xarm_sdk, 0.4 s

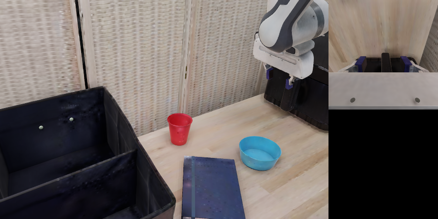R 439 -270 173, 1 -24 -97, 100 -5 2, 67. Camera -88 508 551, 73 -47 -50, -54 -84 2
arm.set_servo_cartesian([439.5, -270.4, 173.3, 178.7, 13.7, 86.9])
arm.set_gripper_position(706)

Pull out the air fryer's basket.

arm.set_servo_cartesian([449.4, -291.9, 168.7, 180.0, 15.0, 87.6])
arm.set_gripper_position(719)
